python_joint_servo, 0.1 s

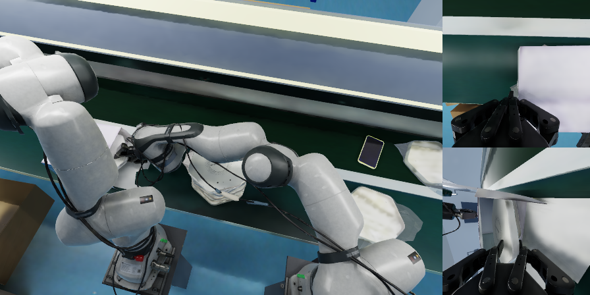R joints 37 76 49 -73 43 172 -17, 284 527 56, -20 84 -51, 11 -50 -86, 41. L joints 29 26 30 -117 -5 134 59, 280 807 106, -17 0 -99, 3 -100 -1, 0. Camera -116 1 1003, 50 12 -86, 23 -97 0
right.servo_j([0.651, 1.319, 0.847, -1.268, 0.746, 3.009, -0.290])
right.gripper.move(0.041)
left.servo_j([0.514, 0.451, 0.519, -2.034, -0.091, 2.336, 1.024])
left.gripper.move(0.000)

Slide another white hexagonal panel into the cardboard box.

right.servo_j([0.556, 1.291, 0.906, -1.391, 0.764, 3.068, -0.349])
right.gripper.move(0.042)
left.servo_j([0.514, 0.450, 0.519, -2.035, -0.092, 2.328, 1.023])
